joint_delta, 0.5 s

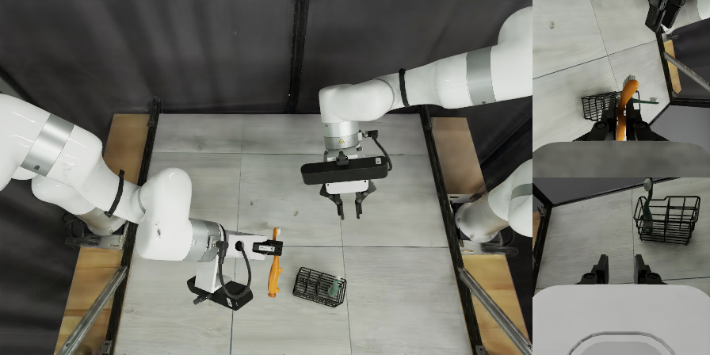R joints -21 8 7 62 38 83 -115, -43 -134 198, -71 -19 -68, 0 96 -27, 29. L joints 10 -12 -27 37 72 13 20, -139 48 227, 11 -74 -66, -28 -66 69, 10. Camera -328 64 981, 43 1 -90, 2 -100 0

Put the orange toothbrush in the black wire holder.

R500500500500500500500501 L467726391701857826591490
